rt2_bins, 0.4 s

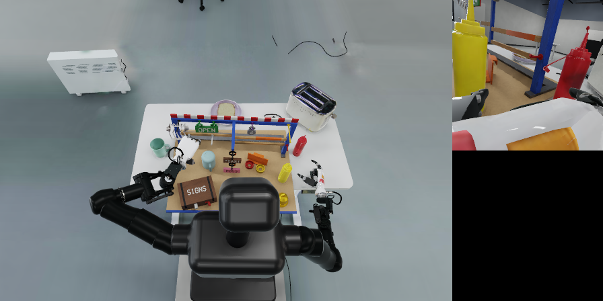R 440 -378 102, 69 73 4, 71 -68 18, 95, tips -47 91 189, -47 207 191, -51 123 149, -71 125 142, -93 128 136. L 420 190 267, 28 -32 -91, 91 -21 35, 89, tips -1 111 174, -4 221 178, 17 140 131, 32 150 122, 53 158 115. Camera -172 33 1299, 51 1 -86, 3 -100 0

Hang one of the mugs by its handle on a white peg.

0 128 128 128 128 128 128 0 128 128 128 128 128 128 128 128 128 128 128 128 128 128 128 134 116 86 120 152 122 1 128 128 128 128 128 128 128 128 128 128 128 128 128 128 128
